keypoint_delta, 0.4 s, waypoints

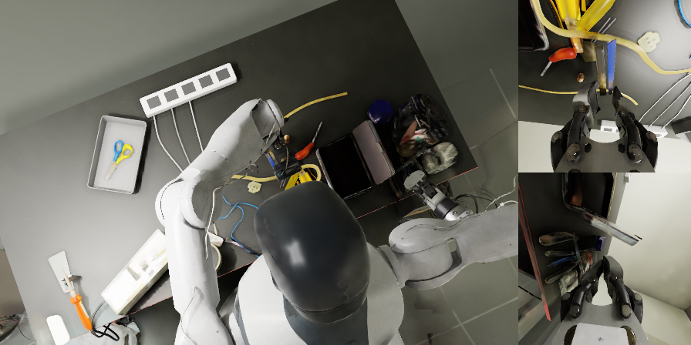R 402 1696 315, -61 36 71, -32 -93 19, 0. L 22 1720 400, 10 99 -4, -88 7 -47, 21. Camera 1800, 0 98 19, 100 0 0

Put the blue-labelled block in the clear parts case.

R500500500500500500500500500 L639506474577491513541484489
